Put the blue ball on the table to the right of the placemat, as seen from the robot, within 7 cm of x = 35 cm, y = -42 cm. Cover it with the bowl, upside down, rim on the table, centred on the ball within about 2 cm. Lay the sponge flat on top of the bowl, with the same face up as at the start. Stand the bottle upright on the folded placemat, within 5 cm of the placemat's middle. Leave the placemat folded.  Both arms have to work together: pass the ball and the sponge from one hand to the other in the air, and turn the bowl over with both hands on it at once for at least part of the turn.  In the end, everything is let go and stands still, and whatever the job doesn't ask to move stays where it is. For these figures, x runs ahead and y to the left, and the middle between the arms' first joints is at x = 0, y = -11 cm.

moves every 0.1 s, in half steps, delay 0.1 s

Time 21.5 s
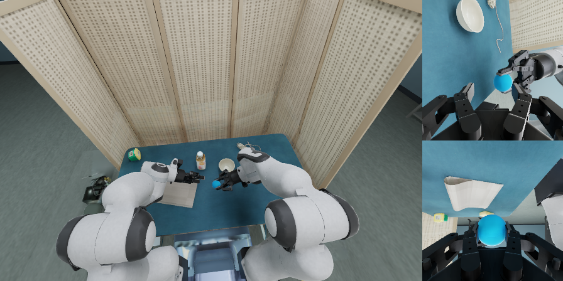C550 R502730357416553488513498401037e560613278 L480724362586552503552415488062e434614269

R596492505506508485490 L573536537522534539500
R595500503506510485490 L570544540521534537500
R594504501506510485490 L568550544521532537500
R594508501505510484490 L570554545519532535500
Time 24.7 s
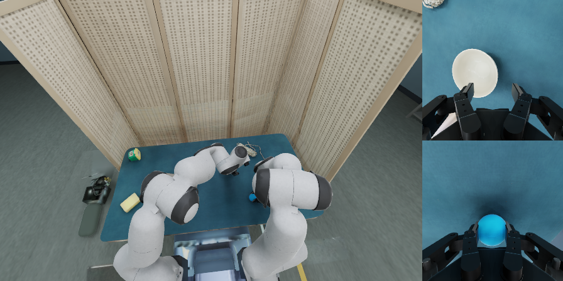C550 R561774353453588491512497401037e556620303 L526751395492596526537527411062e460635303

R513504528509506498490 L510542497496506505500
R513502528509506498490 L511542494496506505500
R513502528509506498490 L511542494496506505500
R513502520506504498490 L509538496496506505500
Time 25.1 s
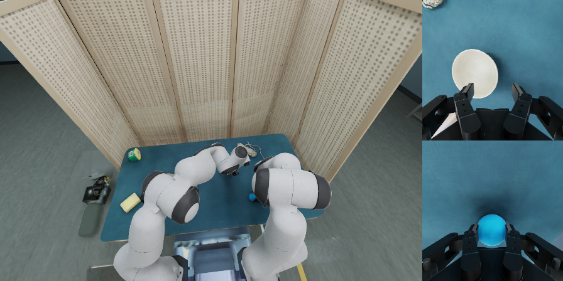C550 R562774354453588493511498401037e556621303 L526752395491596526536528411062e461636304

R510502513 L509528498
R505502506 L504512502
hold
L497490502
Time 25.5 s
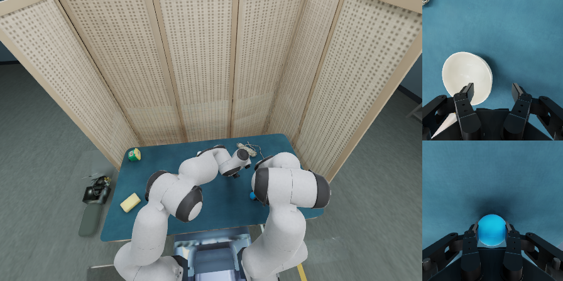C550 R563774356454588496509500400037e556621304 L528758395490596525534527410062e463638306

L496490501
L495492496
L495494494
L495496494
